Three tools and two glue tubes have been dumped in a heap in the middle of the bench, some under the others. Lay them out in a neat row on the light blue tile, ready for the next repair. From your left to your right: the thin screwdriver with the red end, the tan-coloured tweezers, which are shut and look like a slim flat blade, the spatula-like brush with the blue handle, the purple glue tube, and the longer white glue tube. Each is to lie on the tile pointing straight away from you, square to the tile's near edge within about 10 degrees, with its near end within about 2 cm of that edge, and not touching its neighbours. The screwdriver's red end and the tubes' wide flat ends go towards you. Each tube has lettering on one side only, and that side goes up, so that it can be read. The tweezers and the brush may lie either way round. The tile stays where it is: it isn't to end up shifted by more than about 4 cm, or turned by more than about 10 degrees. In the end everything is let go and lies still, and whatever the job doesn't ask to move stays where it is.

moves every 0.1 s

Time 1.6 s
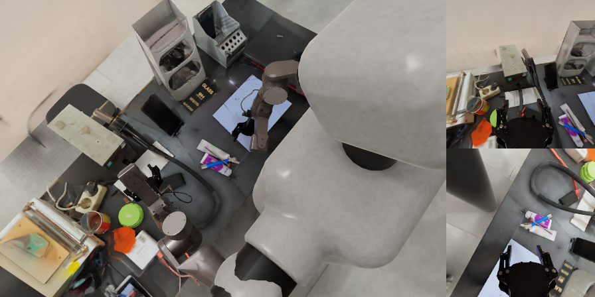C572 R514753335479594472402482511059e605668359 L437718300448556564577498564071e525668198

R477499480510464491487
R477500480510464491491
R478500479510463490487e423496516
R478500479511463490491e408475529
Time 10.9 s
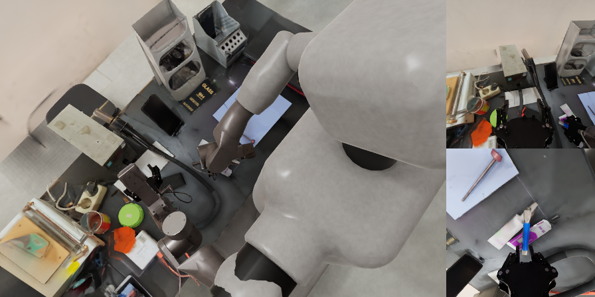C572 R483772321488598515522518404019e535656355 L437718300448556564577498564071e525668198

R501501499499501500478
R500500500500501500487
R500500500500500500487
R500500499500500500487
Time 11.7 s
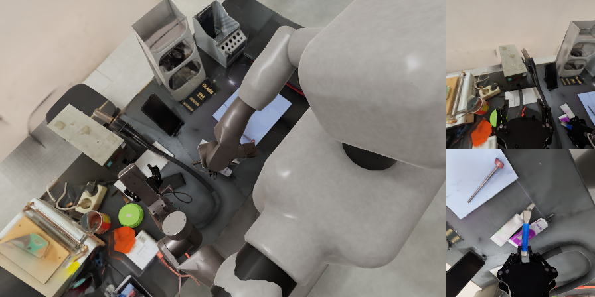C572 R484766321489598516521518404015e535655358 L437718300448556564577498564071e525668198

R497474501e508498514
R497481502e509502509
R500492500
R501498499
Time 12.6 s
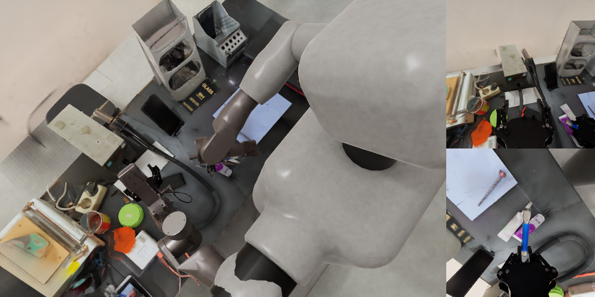C572 R485759323493598517508518402015e538655361 L437718300448556564577498564071e525668198

R514496513502533495490
R516496513502538494490
R517495514503540493490
R517495514503540493490
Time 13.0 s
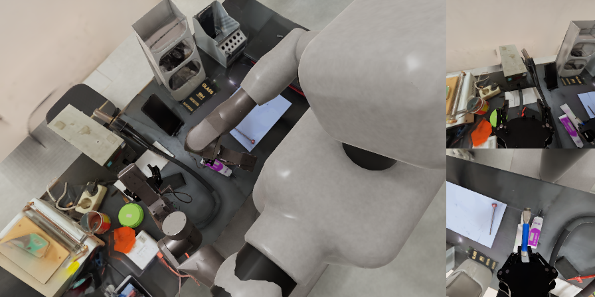C572 R493757328514597519456523413015e541658360 L437718300448556564577498564071e525668198

R517495514502540493490e484477511
R511492522505539494490
R510491522505539494490
R514493520504539493490
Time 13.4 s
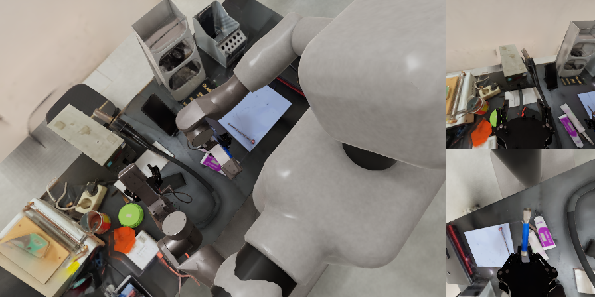C572 R500754333533594507417532454015e538652365 L437718300448556564577498564071e525668198

R514493522504539493490
R515493521504540493490
R515493520504540493490
R515493518504540493490
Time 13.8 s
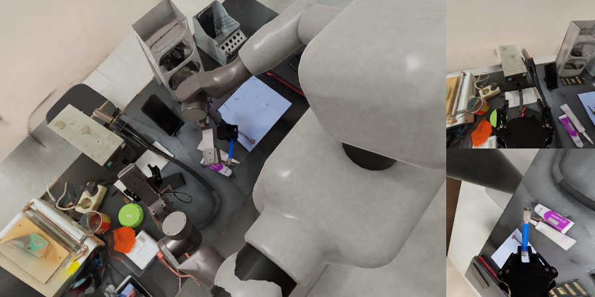C572 R506751340542590490410543509015e543649372 L437718300448556564577498564071e525668198

R515494517503541493490
R517497515504540494490e524494522
R517499515506540495490e526493522
R518502518510538495490
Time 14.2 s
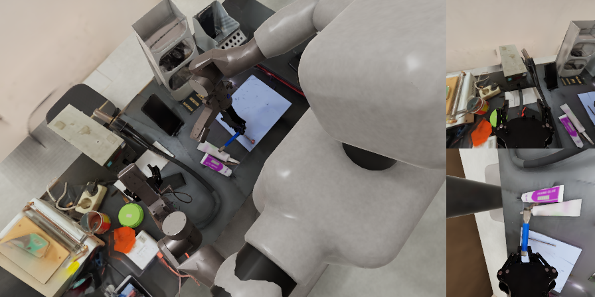C572 R513750346537589473436546561015e554649379 L437718300448556564577498564071e525668198

R518505516512538496490
R520508510512538496490
R521510509513538496490
R522510507512538496490
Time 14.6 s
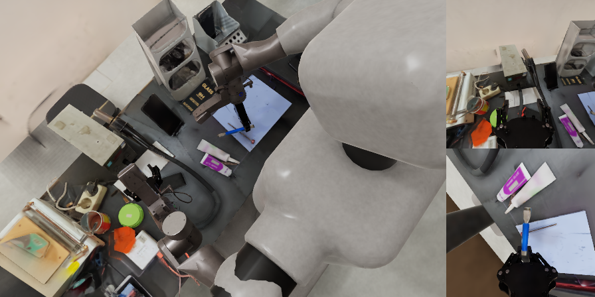C572 R518753349526591469474537589015e568652382 L437718300448556564577498564071e525668198

R525510518518545493490e526488514
R533512526523555490490e538495510
R542513528525563487490e545499507
R551515528525567484490e547501504
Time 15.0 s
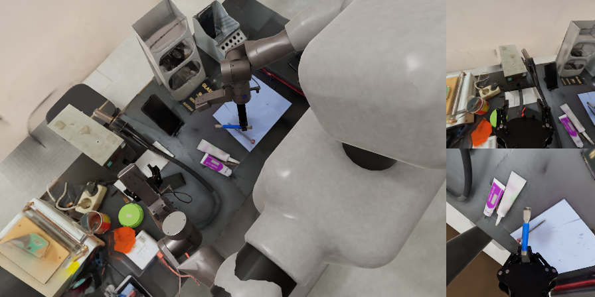C572 R516757352512596473505527596015e573651384 L437718300448556564577498564071e525668198

R560517530525571481490e547504500
R563525527521563479490e537509495
R563532520516550479490e525514490
R548533509508529484490e511515488
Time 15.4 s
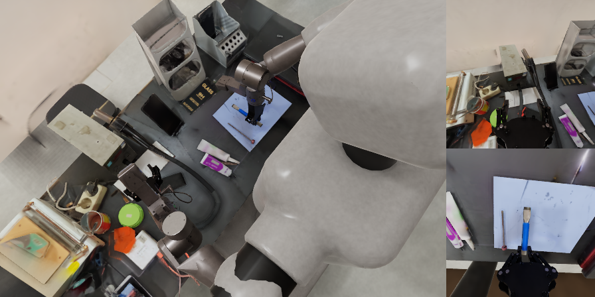C572 R530766360515598486563502578015e582654382 L437718300448556564577498564071e525668198

R519528498501507495490
R498515498
R500508498
R500503499500499500514
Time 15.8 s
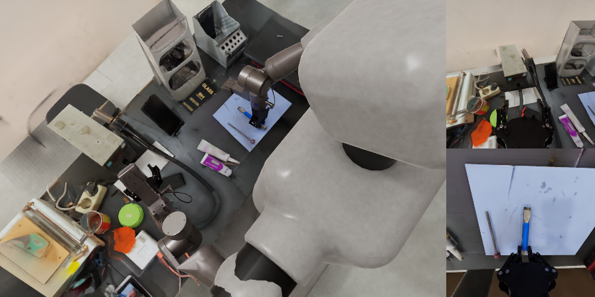C572 R532772359516598486566500575015e582657380 L437718300448556564577498564071e525668198

R500501499500499500509
R499501499500500500506
R499501499
R500500499
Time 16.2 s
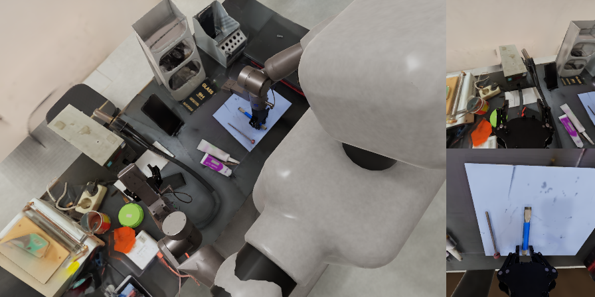C572 R532773359516598486565500576023e582657380 L437718300448556564577498564071e525668198

R500500499
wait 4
R500493500 L503503503498505502500
R500485500 L506506506496510503500
R499471507499499508500 L513512512492521506500
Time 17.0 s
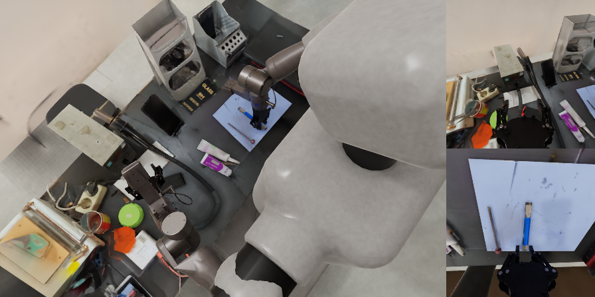C572 R532768358514598485565502576023e585654381 L439720302453557568584503555071e520668195

R498460514499498515500 L517517517489529509500
R502458522499498521500 L519520519487534511500
R501459523498497526500 L521521520487536512500
R507471520499498519500 L520521520487536512500
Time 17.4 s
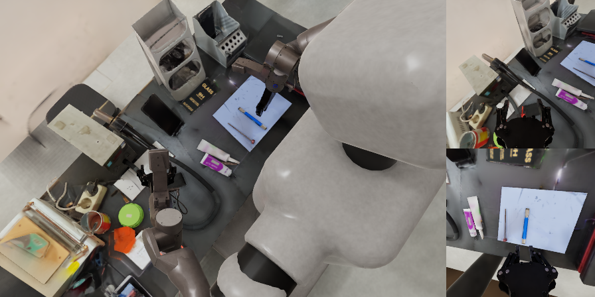C572 R531753365484597482558524578023e604641386 L449728310480565573597523506071e498665191

R507482513499499512500 L520522521486536512500
R503491506499500506500 L519520521487536513500
R503497504 L519519522487536512500
L518520521487536512500
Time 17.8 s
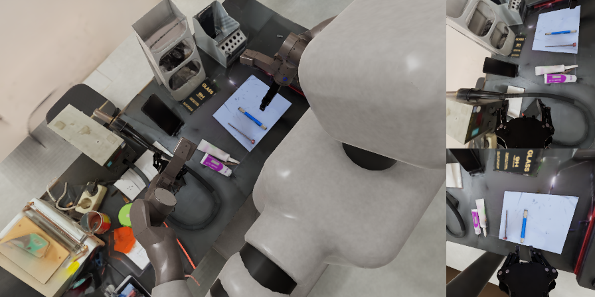C572 R532750367477595481556529578023e610636387 L459738318505578563580535451071e477665200

L517519523488536512500
L518519523487536512500
L519518524487536512500
L519518525488536511488
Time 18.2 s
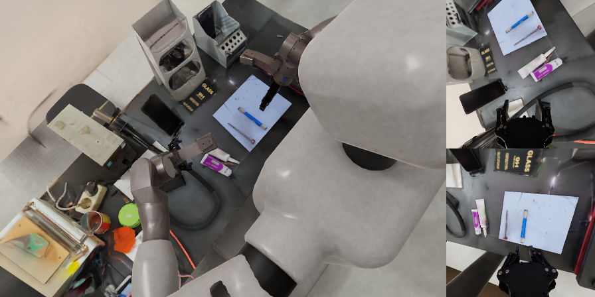C572 R532750367477595482556529578023e610636387 L467747326519590539536531412069e465667220

L519519525488536511488
L518519524487536512493
L519519524487536512500
L518518523488534511500
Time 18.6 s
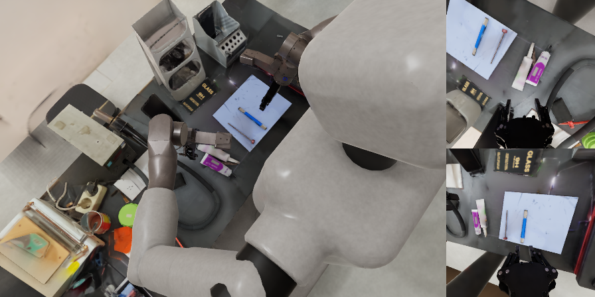C572 R532749368476595482556529578023e610635387 L476755334517598511481514403060e462667247

L517517521488532511500e507485570
L511513515491523508500e506485553
L505507510495516506500
L500504504497507503500
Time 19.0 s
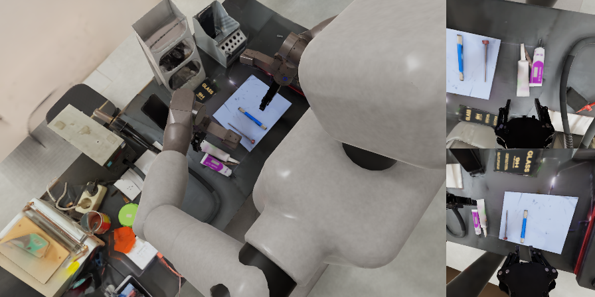C572 R532749368476595482556529578023e610635387 L481760339508600497452501412060e465663266

L501501502
hold
hold
hold
L500506500
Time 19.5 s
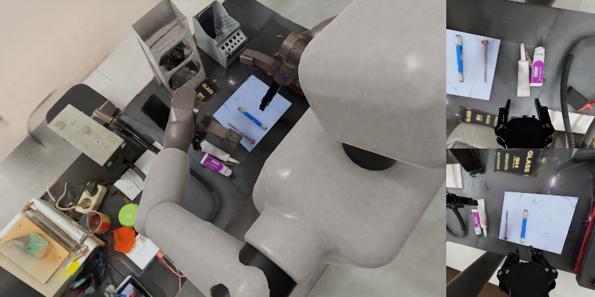C572 R532749368476595482556529578023e610635387 L481760340508600496452500412060e466663267

L500512499
L501521497
L502528495
L502526494499501501500
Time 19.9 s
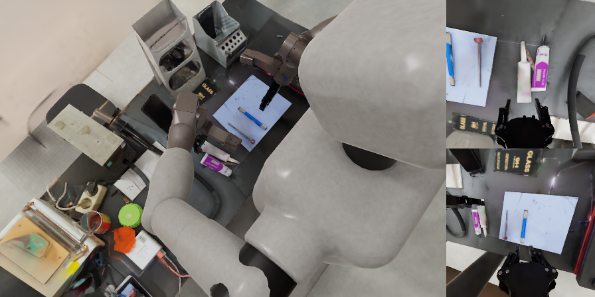C572 R532749368476595482556529578023e610635387 L481768339507600497452501412060e469664269

L502521495
L502513498
L501508498
L500503499500500500467
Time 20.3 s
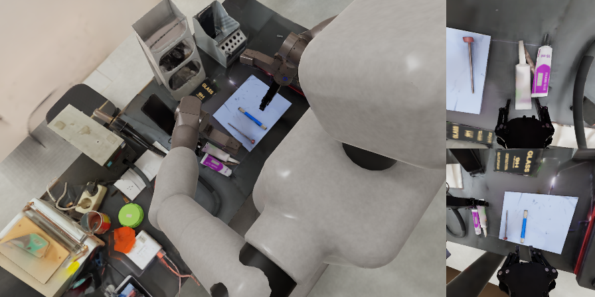C572 R532749368476595482556529578023e610635387 L481773339507600496451500413054e472664271

L501501499500500500467
L501494499500500500479e493496499
L501488499500500500487e489495496
L497476501500501501488
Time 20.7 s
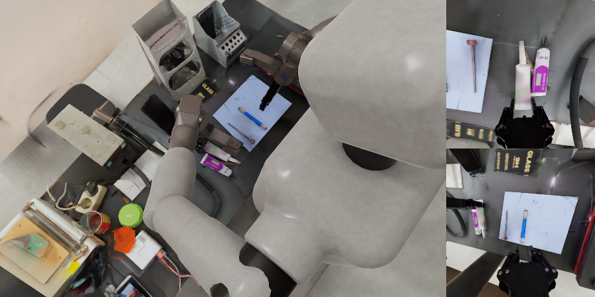C572 R532749368476595482556529578023e610635387 L482770338507600495451499413040e469663270

L499467501500500500488
L499471503
L499479503
L499490501
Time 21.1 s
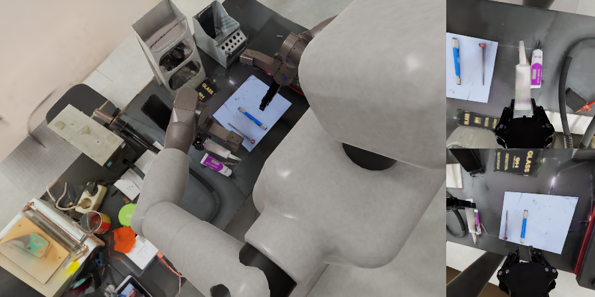C572 R532749368476595482556529578023e610635387 L482760338507600495451499413040e464661267

L499496502e494495501
Le496495502
L498500500
hold
